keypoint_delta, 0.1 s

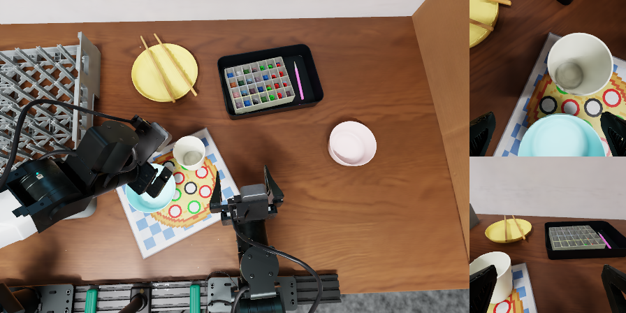R 23 531 109, -14 12 98, 99 -1 14, 91. L -162 575 157, 34 83 44, 76 3 -65, 91. Camera 699, 2 96 27, 100 -2 0

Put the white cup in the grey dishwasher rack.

R500500500 L521491510503498486512503496
